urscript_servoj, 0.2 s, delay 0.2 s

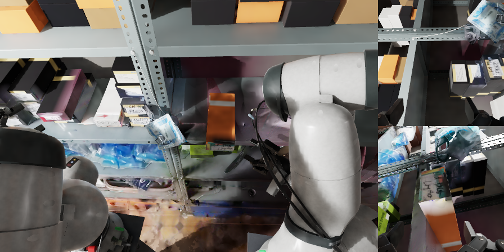R joints 28 37 -46 -162 105 65 101, 352 -184 27, 49 87 -3, 22 -9 97, 89. L joints 74 -44 30 -165 -50 68 -145, 195 428 340, 82 -58 0, 0 0 -100, 89. Camera -114 -64 796, 57 13 -81, 15 -99 -5
servoj([0.4960, 0.6398, -0.8075, -2.8269, 1.8394, 1.1310, 1.7681]) # right
rq_move(0) # right
servoj([1.2863, -0.7635, 0.5242, -2.8810, -0.8745, 1.1782, -2.5223]) # left
rq_move(2) # left

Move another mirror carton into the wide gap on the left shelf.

servoj([0.1417, 0.5152, -0.5148, -2.7691, 1.6565, 1.3259, 1.6036]) # right
rq_move(0) # left
